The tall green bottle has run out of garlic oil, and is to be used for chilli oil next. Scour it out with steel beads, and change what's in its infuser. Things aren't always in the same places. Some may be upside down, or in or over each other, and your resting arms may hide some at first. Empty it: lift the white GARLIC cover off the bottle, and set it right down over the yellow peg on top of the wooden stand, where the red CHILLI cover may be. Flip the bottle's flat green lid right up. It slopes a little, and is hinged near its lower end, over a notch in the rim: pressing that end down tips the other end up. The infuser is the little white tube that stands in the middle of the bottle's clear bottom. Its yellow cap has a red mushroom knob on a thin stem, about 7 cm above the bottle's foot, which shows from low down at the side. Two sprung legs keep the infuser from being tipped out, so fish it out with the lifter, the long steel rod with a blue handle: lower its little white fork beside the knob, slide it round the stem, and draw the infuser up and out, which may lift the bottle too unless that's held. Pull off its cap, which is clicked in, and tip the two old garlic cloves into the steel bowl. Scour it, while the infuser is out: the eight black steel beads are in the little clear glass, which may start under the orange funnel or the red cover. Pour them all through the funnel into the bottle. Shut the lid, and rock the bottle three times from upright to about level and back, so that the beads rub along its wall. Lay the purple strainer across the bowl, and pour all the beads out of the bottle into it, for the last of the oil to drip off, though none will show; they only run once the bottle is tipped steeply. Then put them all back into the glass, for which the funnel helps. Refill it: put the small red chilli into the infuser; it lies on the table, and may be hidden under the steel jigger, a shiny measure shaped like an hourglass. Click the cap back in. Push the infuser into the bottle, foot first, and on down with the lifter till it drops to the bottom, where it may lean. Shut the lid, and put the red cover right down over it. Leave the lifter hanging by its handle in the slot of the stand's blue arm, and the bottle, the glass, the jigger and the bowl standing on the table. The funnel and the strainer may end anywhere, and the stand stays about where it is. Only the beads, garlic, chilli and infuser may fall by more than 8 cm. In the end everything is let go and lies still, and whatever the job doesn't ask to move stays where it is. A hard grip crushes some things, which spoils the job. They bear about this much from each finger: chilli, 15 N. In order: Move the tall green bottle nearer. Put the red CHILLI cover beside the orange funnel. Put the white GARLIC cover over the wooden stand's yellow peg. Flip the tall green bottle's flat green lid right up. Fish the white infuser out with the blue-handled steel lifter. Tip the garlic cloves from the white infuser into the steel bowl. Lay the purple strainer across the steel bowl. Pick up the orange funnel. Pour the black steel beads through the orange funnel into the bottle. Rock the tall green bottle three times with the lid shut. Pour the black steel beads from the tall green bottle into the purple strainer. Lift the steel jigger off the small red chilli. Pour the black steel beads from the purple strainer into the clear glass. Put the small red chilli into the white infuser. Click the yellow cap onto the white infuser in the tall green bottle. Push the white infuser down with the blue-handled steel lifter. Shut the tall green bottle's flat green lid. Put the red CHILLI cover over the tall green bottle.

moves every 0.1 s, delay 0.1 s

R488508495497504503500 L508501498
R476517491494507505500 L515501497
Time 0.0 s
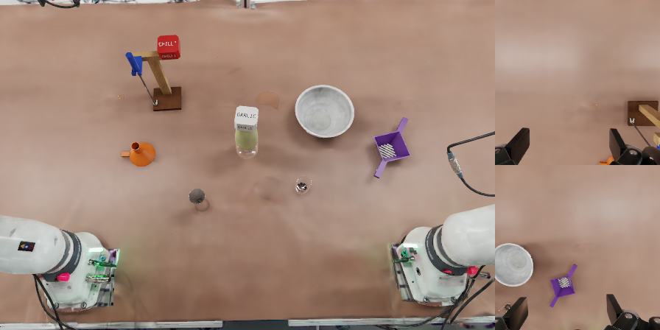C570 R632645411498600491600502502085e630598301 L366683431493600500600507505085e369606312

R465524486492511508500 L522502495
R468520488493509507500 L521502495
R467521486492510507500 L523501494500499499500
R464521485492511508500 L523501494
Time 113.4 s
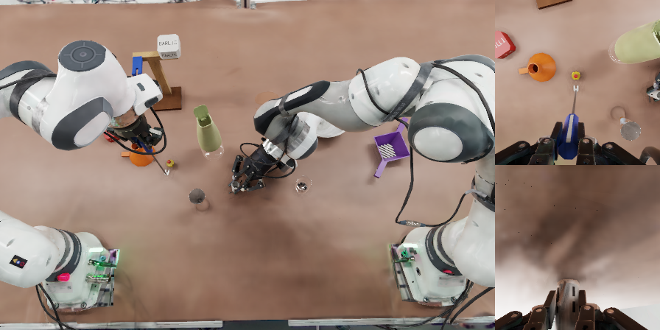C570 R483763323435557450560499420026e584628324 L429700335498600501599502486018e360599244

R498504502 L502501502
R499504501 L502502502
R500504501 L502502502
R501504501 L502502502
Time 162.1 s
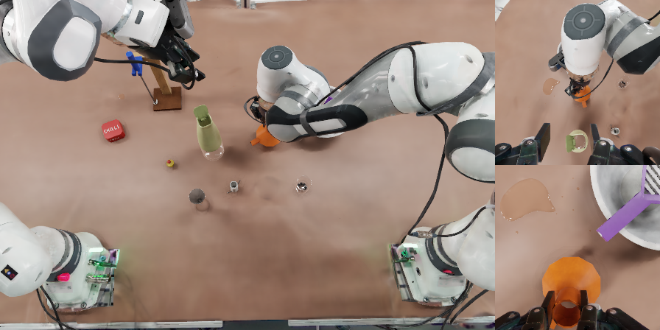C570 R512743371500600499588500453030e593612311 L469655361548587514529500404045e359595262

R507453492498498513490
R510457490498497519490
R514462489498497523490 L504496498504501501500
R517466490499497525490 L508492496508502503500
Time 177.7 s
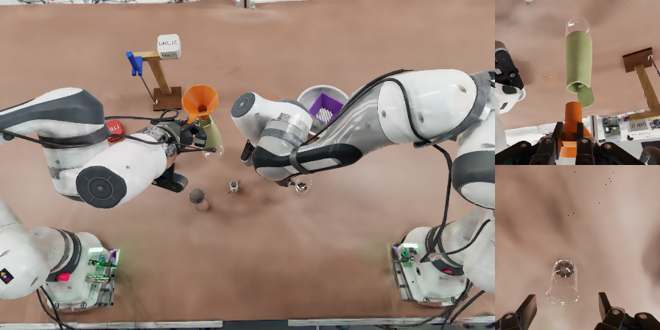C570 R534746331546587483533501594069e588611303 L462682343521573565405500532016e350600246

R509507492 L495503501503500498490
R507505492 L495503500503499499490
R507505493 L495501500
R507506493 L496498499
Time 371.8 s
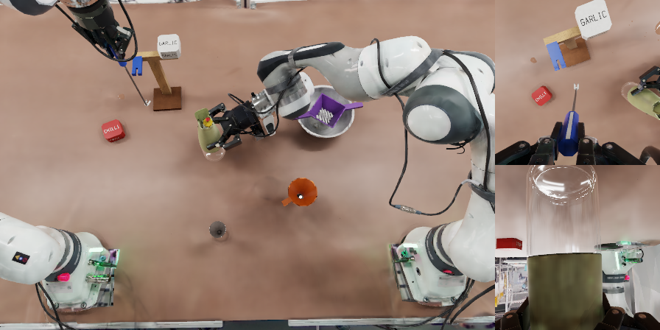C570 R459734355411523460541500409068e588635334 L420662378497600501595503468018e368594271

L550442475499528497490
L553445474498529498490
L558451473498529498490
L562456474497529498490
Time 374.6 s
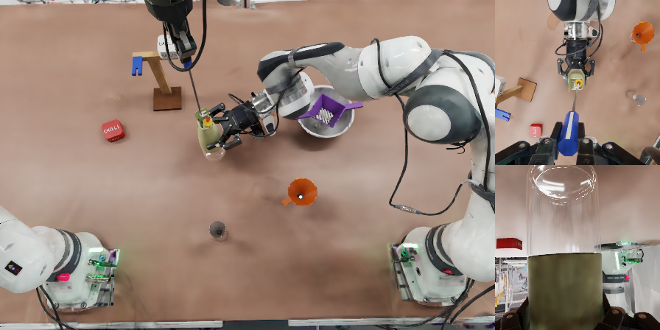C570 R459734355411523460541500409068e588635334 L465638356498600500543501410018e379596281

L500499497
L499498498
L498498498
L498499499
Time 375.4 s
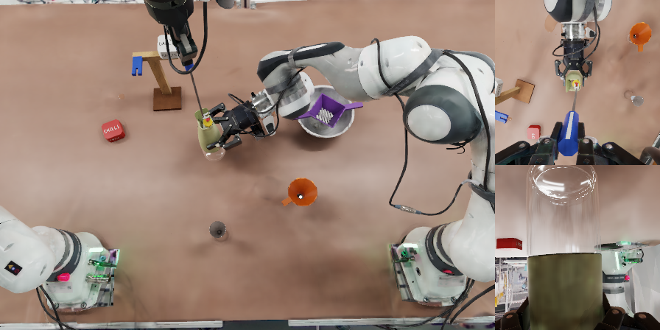C570 R459734355411523460541500409068e588635334 L465638355499600500543500410018e379596280

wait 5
L501502500
L502504500501500499490
L503507500
L503508500
L501506499
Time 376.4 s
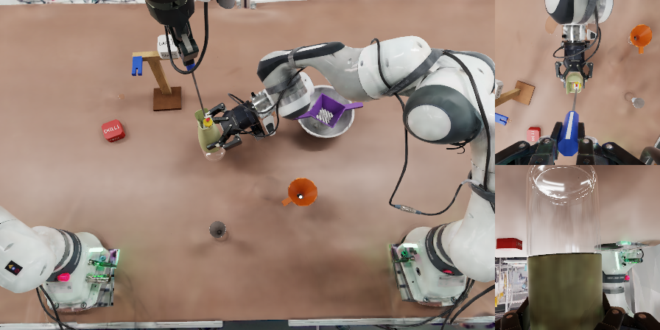C570 R459734355411523460541500409068e588635334 L465639356500600500543500410018e379596280

L500503498
L500505498
L500507498
L499510497
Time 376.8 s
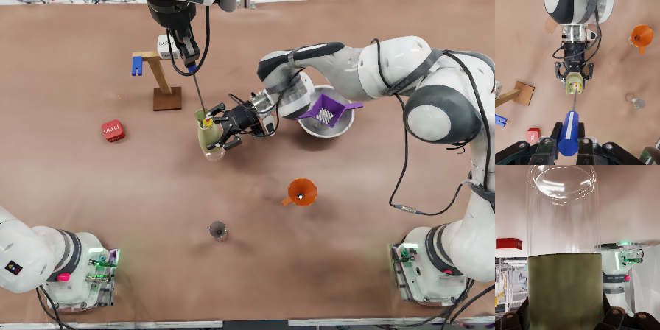C570 R459734355411523460541500409068e588635334 L466641356501600500543500410018e378596280

L498511497
L496511496
L494510496
L493509496
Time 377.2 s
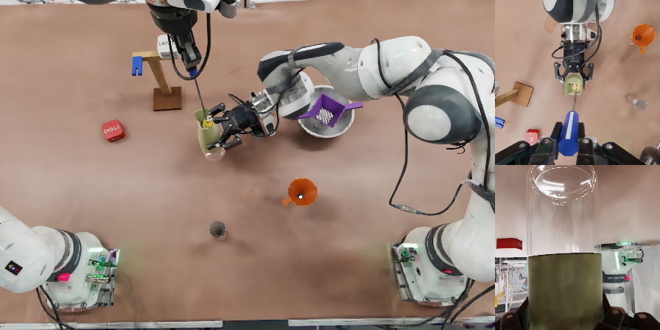C570 R459734355411523460541500409068e588635334 L465644355500600500543500410018e378595279

L493509496
L494511496
L496511497
L497511497
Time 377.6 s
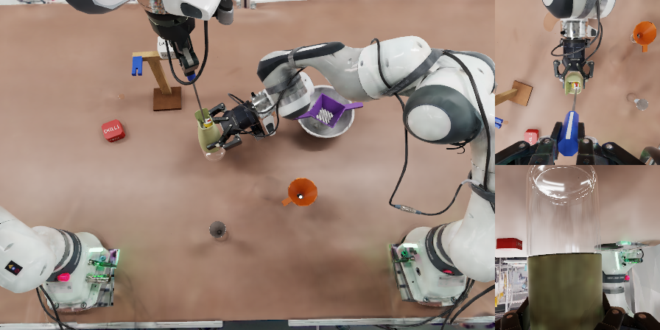C570 R459734355411523460541500409068e588635334 L464647355500600500543500410018e376595277

L497511498
L498510498
L498509498
L498508498
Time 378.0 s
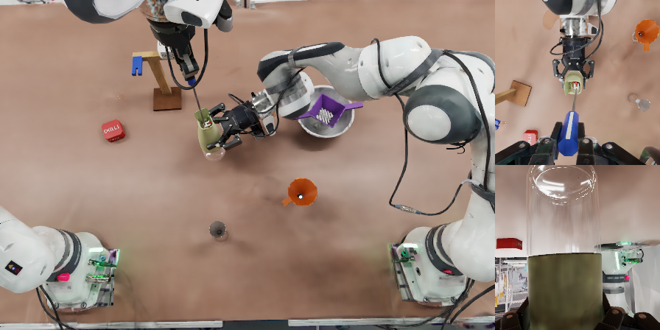C570 R459734355411523460541500409068e588635334 L464651354500600500543500410018e376595276

L498505498
L499502498
hold
L499498499
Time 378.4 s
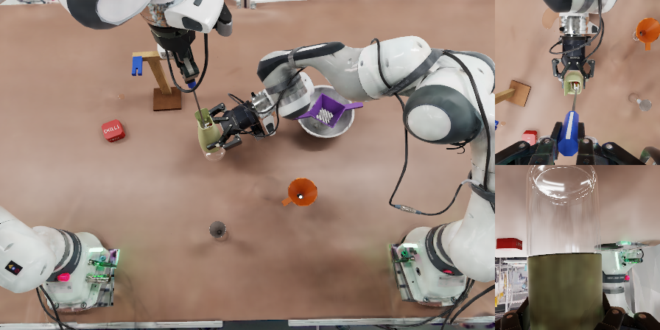C570 R459734355411523460541500409068e588635334 L463652354500600500543500410018e375595276

L499498499
hold
hold
hold
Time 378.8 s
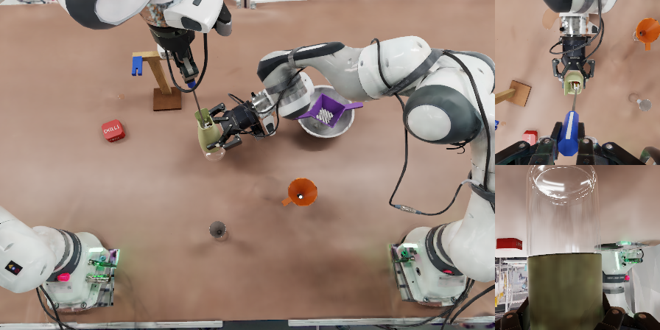C570 R459734355411523460541500409068e588635334 L463652354500600500543500410018e375595276

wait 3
L502501501
L504502502
L505503503
L507504504
L506504504
L506503503
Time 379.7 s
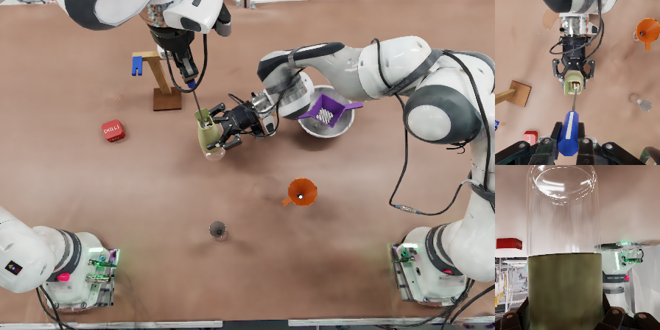C570 R459734355411523460541500409068e588635334 L463652354501600501543500410018e375595275

L506507504
L507511504
L507515504
L507516503
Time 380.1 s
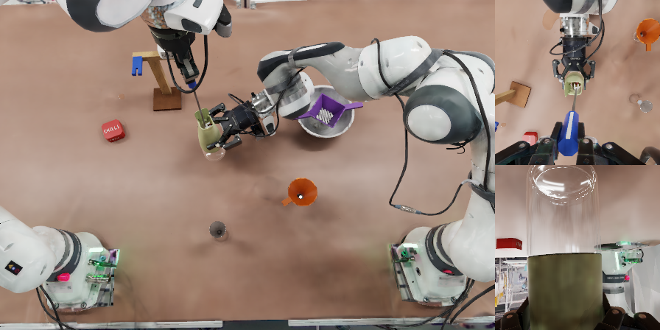C570 R459734355411523460541500409068e588635334 L464654355501600501543500410018e375595275

L507515503
L507513503
L508512503
L508512502
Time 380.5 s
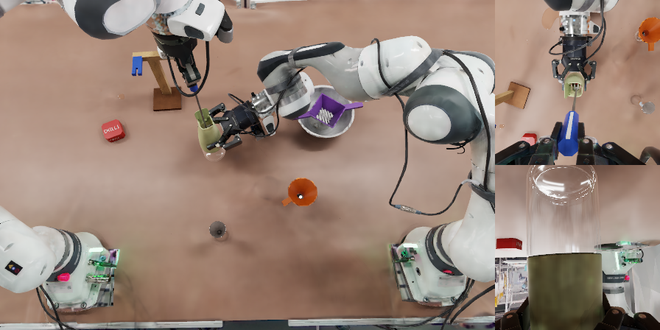C570 R459734355411523460541500409068e588635334 L464657355501600501543500410018e375595275

L508511502
L507508502
L507506502
L507503502
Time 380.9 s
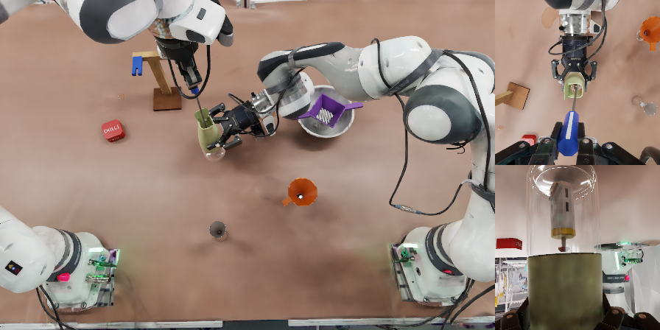C570 R459734355411523460541500409068e588635334 L464659355501600501543500410018e375595275

L507503502
L507502502
L507502502
L507502501
L507502501
L506500501
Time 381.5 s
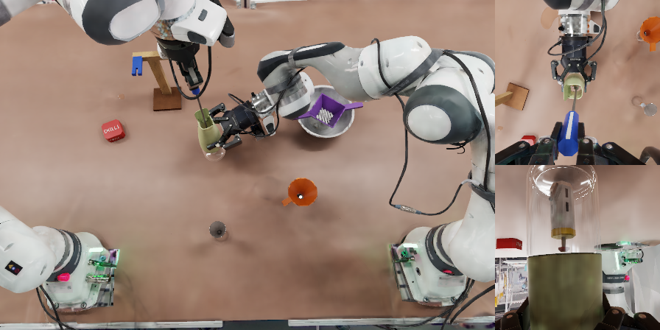C570 R459734355411523460541500409068e588635334 L465660355501600500543500410018e375595276

L504498502
L502497502
L501497502
L500497501
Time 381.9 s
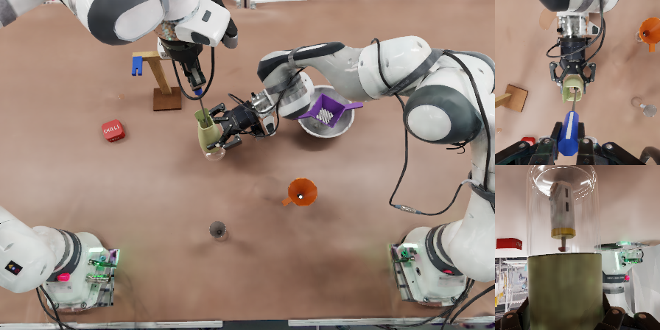C570 R459734355411523460541500409068e588635334 L466661355501600500543500410018e376595277

L499497500
L499498500
L498499499
hold
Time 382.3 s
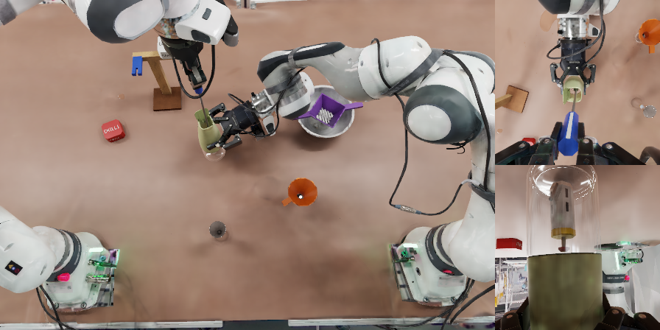C570 R459734355411523460541500409068e588635334 L466660356501600500543500410018e376595277

L498501499
L498501499
L498501499
L498501500
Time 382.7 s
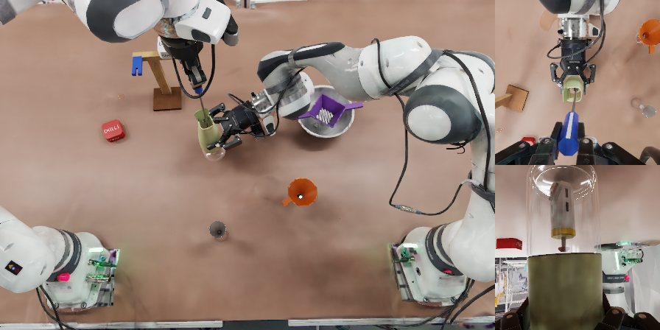C570 R459734355411523460541500409068e588635334 L466660355501600500543500410018e376595277

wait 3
L495496498
L491491497
L491472497
L492454498
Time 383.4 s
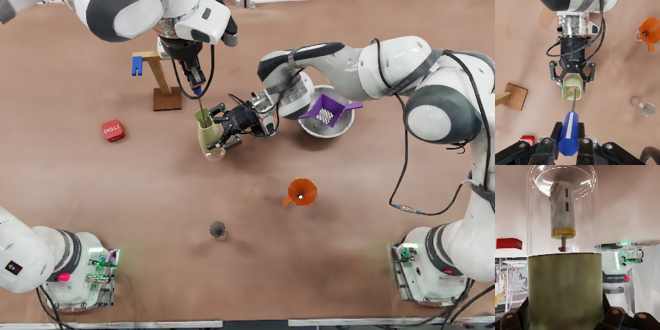C570 R459734355411523460541500409068e588635334 L465659355500600499543499410018e376595277

L493439499
L494433501
L482446500502496500490
L470463499502492500490
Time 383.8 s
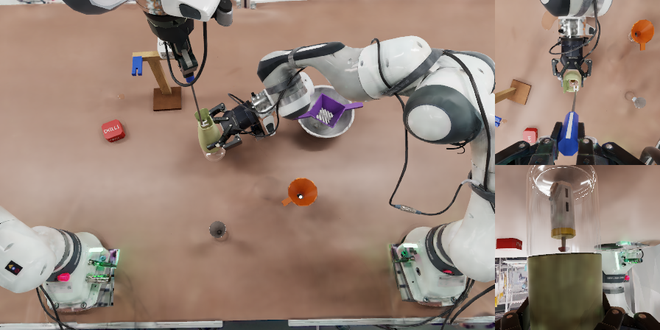C570 R459734355411523460541500409068e588635334 L463641353500600500544500410018e376595277

L470481499501492500490
L461492496501490500490
L455498491501488500490
L455502488501489500490
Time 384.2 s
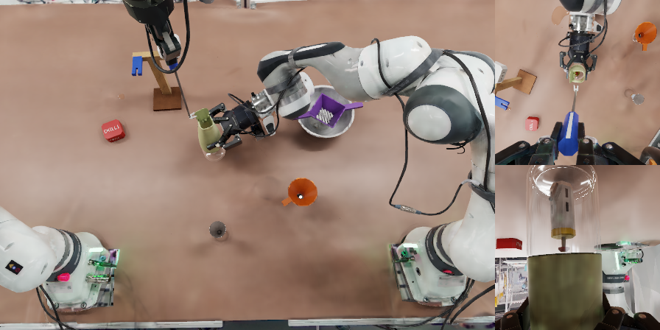C570 R459734355411523460541500409068e588635334 L455635354499600500553500415018e374595274

L458516493501487499490
L463529499501485499490
L468538505501484498490
L471544509501483497490
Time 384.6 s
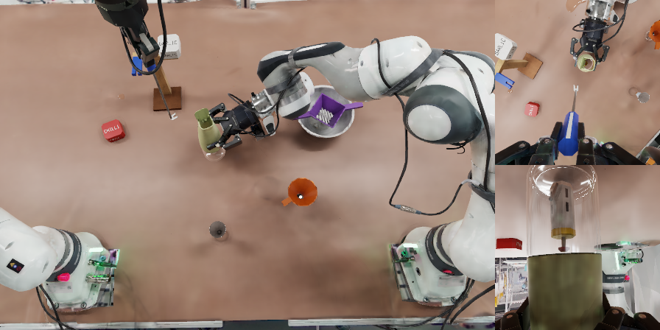C570 R459734355411523460541500409068e588635334 L444639354497600500564502423018e370594269

L472546511501482497490
L473543510502482497490
L473542509502482497490
L473541509502482497490
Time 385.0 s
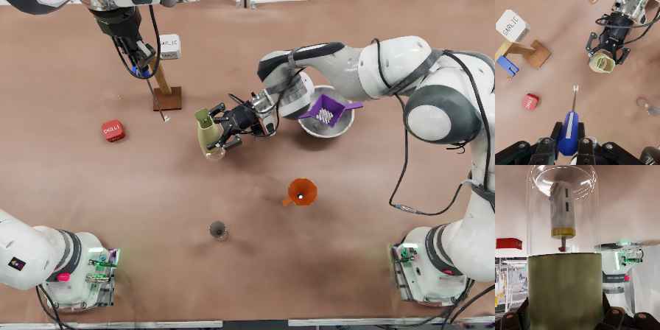C570 R459734355411523460541500409068e588635334 L437652359497600499577502436018e368594267

L473539508502482497490
L472540509503482496490
L471540510503482496490
L472539509503482497490
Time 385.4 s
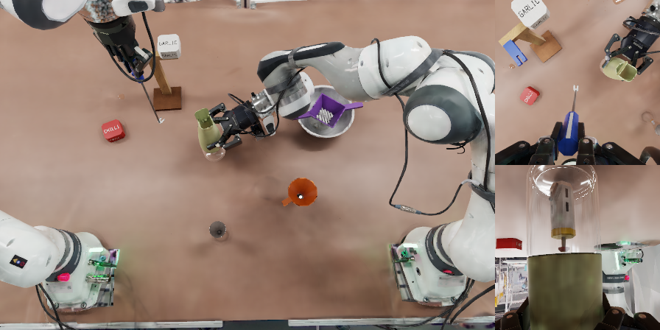C570 R459734355411523460541500409068e588635334 L430663364497600499587502451018e367594266

L471540509502482497490
L472540509503482497490
L473539510503482497490
L472540510503482497490
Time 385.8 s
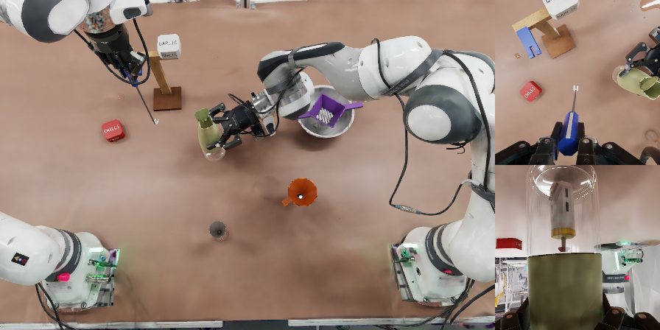C570 R459734355411523460541500409068e588635334 L423675369497600499595502468018e367595266

L472540511502482498490
L473539511502482498490
L474540513502482498490
L474542515502482498490
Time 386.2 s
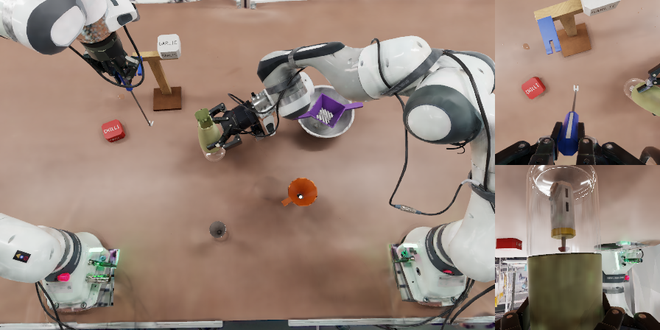C570 R459734355411523460541500409068e588635334 L415685372498600499599502486018e367594267

L475542515502482499490
L480539523502484499490
L486534527502486499490
L490528530502488499490
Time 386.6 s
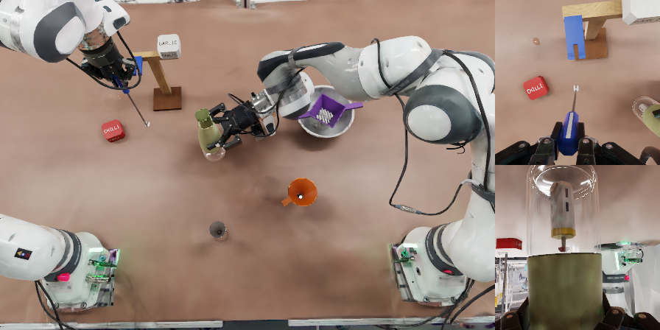C570 R459734355411523460541500409068e588635334 L410696378499600499600501503018e368594272

L493519522502492500490
L498509522502496500490
L501502522
L502499523
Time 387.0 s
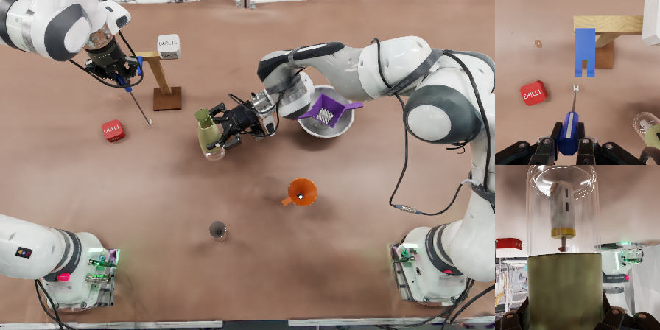C570 R459734355411523460541500409068e588635334 L409701383499600498600501509018e370595278

L501499522
L501501519
L500501517
L499501515
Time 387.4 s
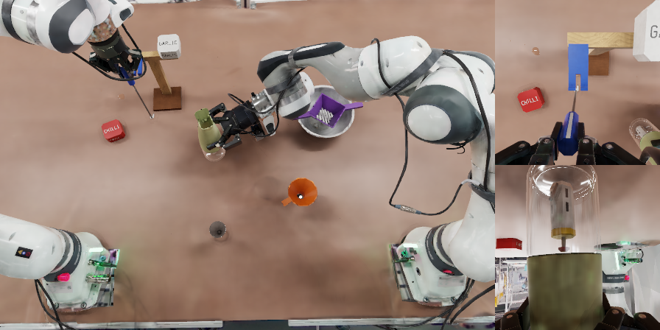C570 R459734355411523460541500409068e588635334 L411700388500600499600500509018e371595282

L499501515
L499501514
L498500511
L496500508
